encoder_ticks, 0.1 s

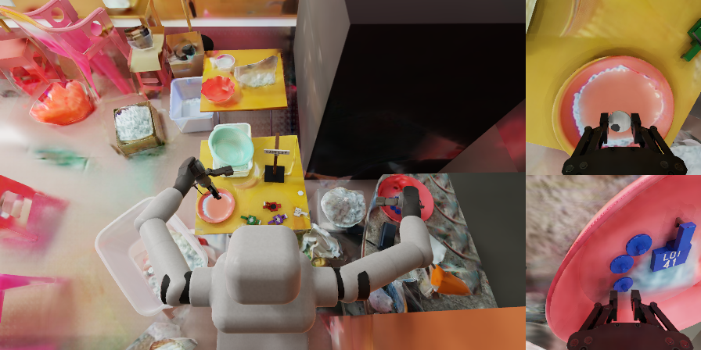R joints 52 61 -84 -41 -11 5 42, 376 -707 99, 14 -40 -91, 95 -22 24, 16. L joints -62 33 87 -50 -26 34 -58, 484 218 96, -5 -26 -96, -90 -41 15, 27. Camera -83 4 1414, 46 -1 -89, -2 -100 0
2634,2744,1097,1582,1924,2103,2521,16,1347,2423,3034,1474,1754,2431,1384,27

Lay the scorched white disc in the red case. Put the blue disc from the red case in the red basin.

2665,2813,1100,1461,1912,2149,2566,17,1359,2401,3003,1528,1683,2469,1313,21
